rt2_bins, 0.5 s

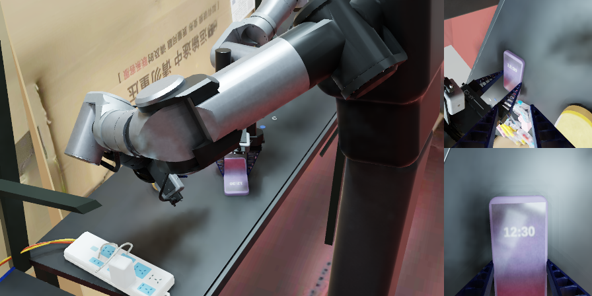R 277 20 13, -12 21 -97, 86 51 0, 56. L 303 178 121, -32 -63 -71, 58 45 -67, 36. Camera -250 1036 919, 39 -71 -59, -88 -48 0

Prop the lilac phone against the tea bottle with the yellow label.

0 129 133 160 137 117 130 216 128 128 128 128 128 128 169
